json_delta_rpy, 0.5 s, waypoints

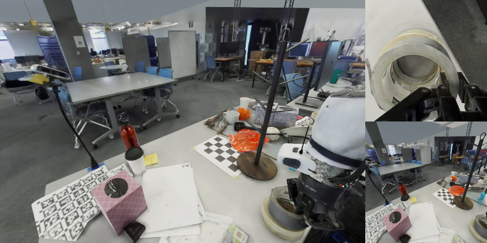R 423 83 92, -2 1 -100, -82 57 2, 16. Camera 428 455 517, 71 -54 -46, -63 -78 -5

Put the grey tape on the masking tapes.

{"arm": {"position": {"x": 6.6, "y": -0.7, "z": -2.6}, "rotation": {"roll": -0.3, "pitch": -1.1, "yaw": -0.6}, "grip": 0.00}}
